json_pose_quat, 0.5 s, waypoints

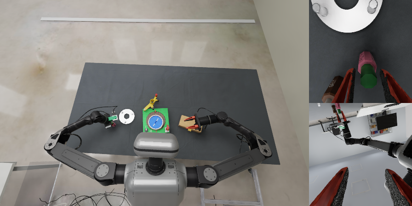R 300 -199 299, -20 97 -12, -96 -17 23, 49. L 343 374 86, 7 -15 -99, -94 -34 -1, 34. Camera 78 5 1225, 37 1 -93, 3 -100 0
{"right": {"position": [0.300, -0.199, 0.299], "rotation": [0.355, -0.521, 0.539, 0.559], "gripper": 0.049}, "left": {"position": [0.343, 0.374, 0.086], "rotation": [0.044, 0.816, -0.572, 0.072], "gripper": 0.034}}

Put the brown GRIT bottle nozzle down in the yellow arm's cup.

{"right": {"gripper": 0.050}, "left": {"position": [0.342, 0.375, 0.129], "rotation": [0.044, 0.816, -0.572, 0.068], "gripper": 0.048}}
